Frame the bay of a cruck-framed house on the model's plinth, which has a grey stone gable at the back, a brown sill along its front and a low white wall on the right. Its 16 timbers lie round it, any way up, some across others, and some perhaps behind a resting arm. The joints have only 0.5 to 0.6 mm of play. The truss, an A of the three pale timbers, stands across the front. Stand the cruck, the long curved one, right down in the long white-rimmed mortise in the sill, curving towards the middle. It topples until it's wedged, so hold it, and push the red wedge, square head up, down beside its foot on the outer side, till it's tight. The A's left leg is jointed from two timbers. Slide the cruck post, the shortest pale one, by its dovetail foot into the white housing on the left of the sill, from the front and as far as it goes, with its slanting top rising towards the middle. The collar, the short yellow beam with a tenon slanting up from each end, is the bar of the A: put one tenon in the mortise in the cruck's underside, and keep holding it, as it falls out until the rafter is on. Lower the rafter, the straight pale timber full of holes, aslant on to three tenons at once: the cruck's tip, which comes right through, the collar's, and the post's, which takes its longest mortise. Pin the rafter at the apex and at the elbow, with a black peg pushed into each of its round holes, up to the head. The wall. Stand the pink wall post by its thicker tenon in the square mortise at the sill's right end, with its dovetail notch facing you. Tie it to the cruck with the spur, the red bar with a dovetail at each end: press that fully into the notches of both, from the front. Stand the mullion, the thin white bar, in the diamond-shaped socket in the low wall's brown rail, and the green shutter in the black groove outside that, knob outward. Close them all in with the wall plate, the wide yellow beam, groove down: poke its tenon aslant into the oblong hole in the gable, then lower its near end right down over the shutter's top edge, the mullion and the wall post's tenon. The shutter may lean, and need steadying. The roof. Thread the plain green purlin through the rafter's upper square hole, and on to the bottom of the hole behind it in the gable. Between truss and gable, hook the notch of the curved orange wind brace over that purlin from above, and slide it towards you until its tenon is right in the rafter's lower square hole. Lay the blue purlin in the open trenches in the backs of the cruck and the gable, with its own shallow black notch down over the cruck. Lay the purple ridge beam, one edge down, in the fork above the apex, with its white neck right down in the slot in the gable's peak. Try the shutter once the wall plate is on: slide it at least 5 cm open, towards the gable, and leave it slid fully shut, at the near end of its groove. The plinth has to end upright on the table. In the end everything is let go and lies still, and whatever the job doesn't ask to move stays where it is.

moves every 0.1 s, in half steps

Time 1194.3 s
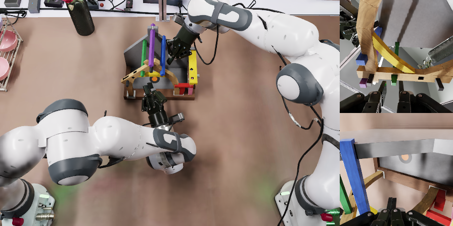C564 R499737431449579466584555500001e596650358 L477733402470467589433574504023e436660312

hold
hold
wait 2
R513488506 L503506488495494490500
R524476515 L507508478492488479500
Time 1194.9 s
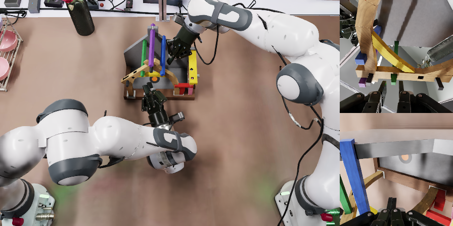C564 R499737432449579466584555500001e597650358 L477733402467468589434575503023e437660312

R536464522 L512502474488482466500
R542456527 L515494476486480458500
R552444533500500500534 L511484486485478455500
R558436536500498500534 L502474497485478455500
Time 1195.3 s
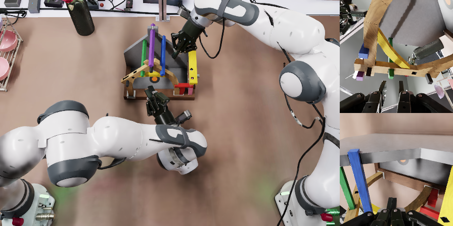C564 R505732436448578466583555500007e599649359 L479733397454480586449586492023e436659311

R548446528501498498533 L494474506487482464500
R556452531501498498520 L487472513488486466500
R564458530501498498507 L482474517487486468500
R563464528 L482478514488488471500
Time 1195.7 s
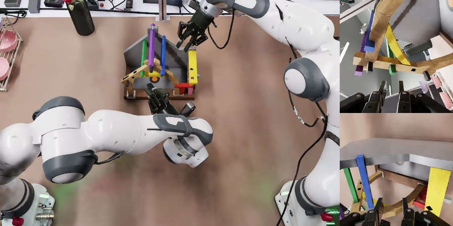C564 R513725442448578466584555499034e603649360 L478730398444491582463592485023e434656313

R576472526504500498500 L482476514489490472500
R584480524 L482474514491492473500
R593486521505498496500 L482474514490492475500
R575490509505496496500 L485480512491494480500
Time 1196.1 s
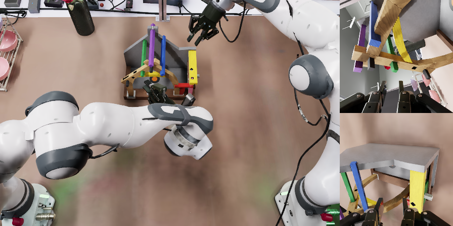C564 R525723447449580467585553497034e606648361 L476727399439500579474594480023e432652314

R578496504506496494500 L483478513491494478536
R583500500507496493500 L479476515491494478536
R593504499508496491500 L476474516490492475535
R579500495507496493500 L477476514492494479522
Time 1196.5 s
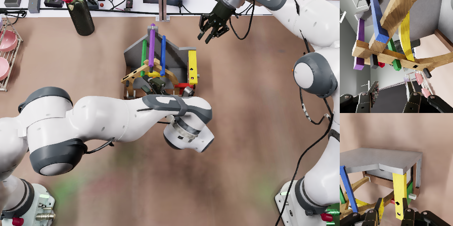C564 R536723451452582470587550498034e609646360 L474724401436507576483596476054e429649316

R582502493507496493500 L472472515492494479510
R587504493507496493500 L467470515492492476500
R596506494508496491500 L462468516491492473500
R580504493506496494500 L465470514492494476500
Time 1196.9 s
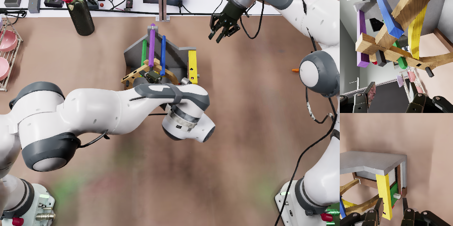C564 R548725452456585472589545498034e612643359 L471721403432516572493596473059e425645317

R581506494509498494500 L458466514492494476500
R585508497509498494500 L451464514493492474500
R594510497510498492500 L444462514492492471500
R578506497509498494500 L452468512493494477500
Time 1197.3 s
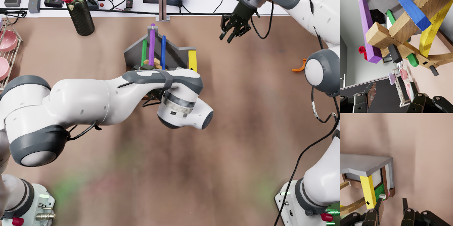C564 R560726454460588473591541498034e615641358 L466717405431526567506595469059e420640318

R579508498509498494500 L445466513493494474500
R583510500511498493500 L439464511492492471500
R591512503513498491500 L429462512491490469500
R574510499511498493500 L437464510493492474500
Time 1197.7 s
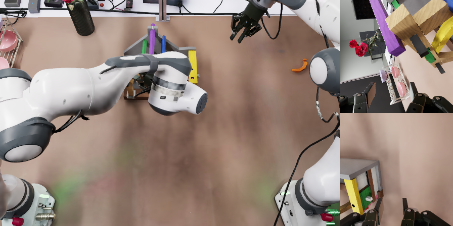C564 R572729456464590476593537498034e618639357 L460713407430537561519592466059e413634318

R577508498509498494500 L433462510493492474500
R581510499510498492500 L426464508494492472500
R592512501510498492500 L421464509493490470500
R575510500510496495500 L430470506494492475500
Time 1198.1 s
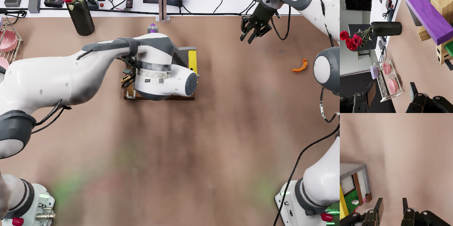C564 R584731457468592479595532497034e620638356 L452708410432548555532587464059e404627318

R578510500510496495500 L425468507495492473500
R581510499511498493500 L420470504494492472500
R590512500513498491500 L413470502492490471500
R573508496509498494500 L423474502494492475500
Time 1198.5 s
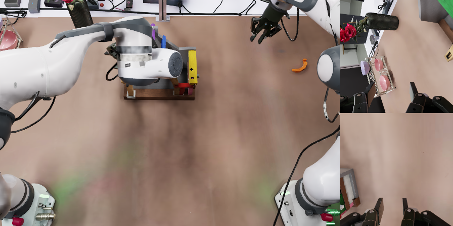C564 R596734459472594482596528497034e622637356 L443705411435558548546581464059e396622315

R576508496509498494500 L422472500494492475500
R581510499510498492500 L418476498494494475500
R591512503513496491500 L412476497491492473500
R572508498510496495500 L424480497492496479500
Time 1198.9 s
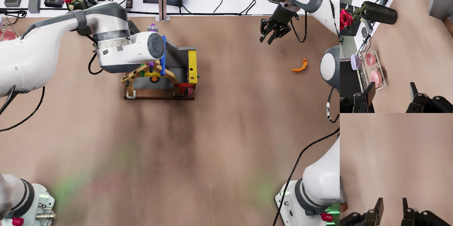C564 R607736461477596485597523497034e624637356 L434702412439568542559573466059e387619312

R575510497509496494500 L421480495493496477500
R579510498510498492500 L418482491493494477500
R589514501511498490500 L412484490491492473500
R572510498509496494500 L424486490493496477500
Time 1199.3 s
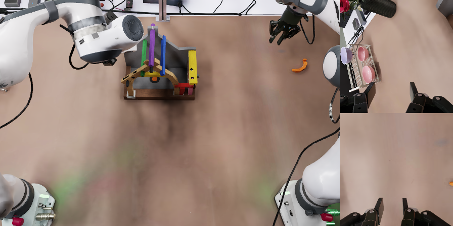C564 R619739462481597488598519496034e626637356 L424701413445576535569564467059e379616308

R575512497509496494500 L422488489493496477500
R580514501510496492500 L422492484494494475500
R589518504511498490500 L417494481494494472500
R572516503510496492500 L430494484495496478500
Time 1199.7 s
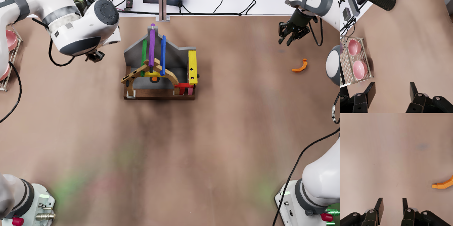C564 R631741463485598491599514495034e628637356 L415700413453584529579554470059e371614304

R573518504510496492500 L427496480493496477500
R577522506508496491500 L429500477494494475500
R589526509509498489500e522502502 L425504476494494472500
R573524508508496491500e519504503 L436504478495496478500
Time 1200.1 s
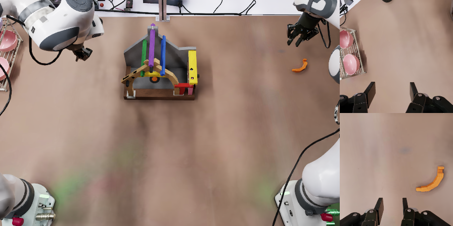C564 R642744464490599493599509494034e630637356 L406701412462590522586543474059e365614300

R576530510507496493500 L435506476496496476500e452500444
R575534512507496493500 L439508473495494473500e454502442
R583538514508496491500 L434512473495492473500
R567534514508496491500 L442508475497496479500
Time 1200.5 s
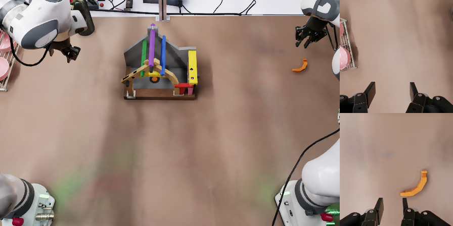C564 R653747465494600496600506493034e633639357 L398703410472595516593531479059e360614296

R571538514508496491500 L446512473498496477500
R574544514508496491500 L448516470497494475500
R583550514508496491500 L446520469496492472500
R568542512506496494500 L454516471498496477500
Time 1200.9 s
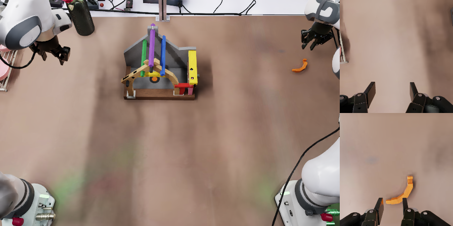C564 R663753467498600499600502492034e636641360 L392706408483598511597518484059e356614293

R562554511503494495500 L454522469497494475500
R553560514502494497500 L456526465495492471500
R543556518504494498500 L459526467496492472500
R532558517504494498500 L461530468498490470500
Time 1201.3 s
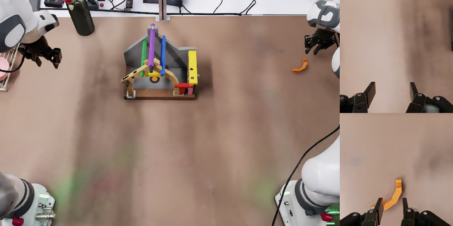C564 R670761466499600499600500492034e638645362 L386710406496600505599504491059e352615291

R522554518503494499500 L469530471498490470500
R511548516504494500500 L476528471496492472500
R507536519504494500500 L481522474499494478500
R505522518504494500500 L486518477500496481500
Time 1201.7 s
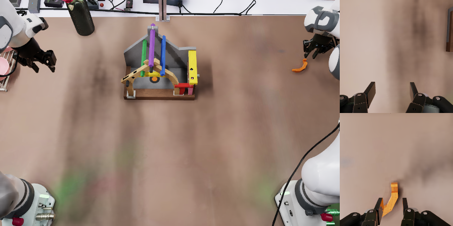C564 R672768466501600498600499492034e638648365 L383715404508600502600492499059e349615291

R504508517505496503500 L492516479502498482500
R504502517505496503500 L494514480502498482500
R504500517505496503500 L495514482502498482500
R502500515505496503500 L495514482502498482500
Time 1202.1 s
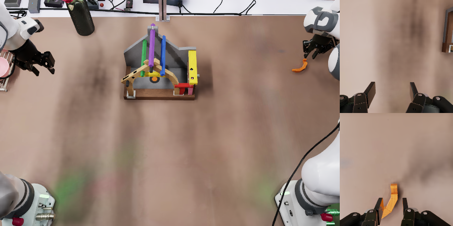C564 R672769467501600498600499492034e638649365 L382718403516599500599484503059e348615291

R501502513505496503500 L496514483502498482500
R501502513503496502500 L498512485503500488500
R501504510 L500506486504502493500
R500504507 L503502488505504496500
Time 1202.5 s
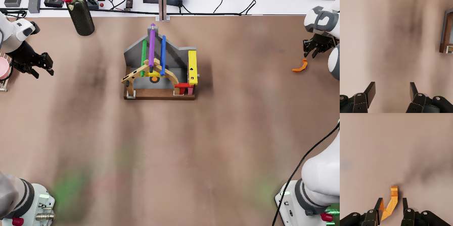C564 R672769468500600500600500494034e639649366 L381720402521598499597479507059e348615291

R501502503 L505498489505506496500
L505496489505506496500
L504498490507506497500
L504496490505504496500
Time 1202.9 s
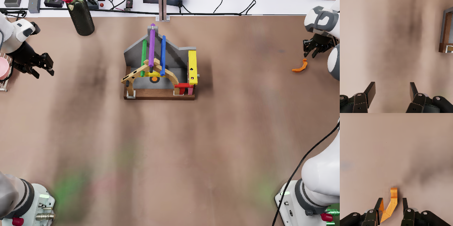C564 R673769468500600500600500494034e639650366 L381720402522598500597478505059e347616290

L502496489
L501494491
L499496494
L497498498
